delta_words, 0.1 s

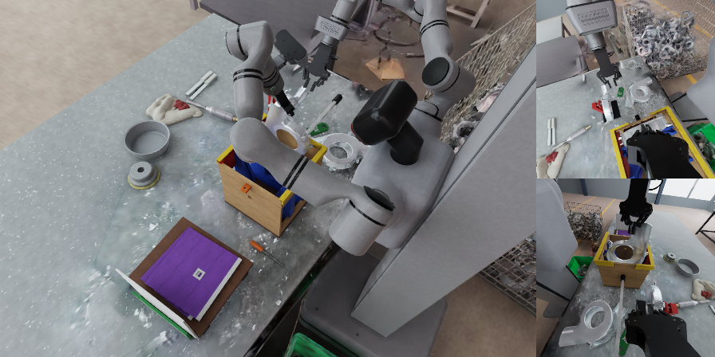R 138 815 912, -37 82 -44, -84 -9 54, 20. L 54 736 729, 30 90 31, 55 10 -83, 6. Camera 1090, 0 83 56, 100 0 0

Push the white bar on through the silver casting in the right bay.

R right 21 down 12 away 19 tipaway 2 cw 1 tipright 2 open 1 L down 21 away 2 tipnear 2 close 6
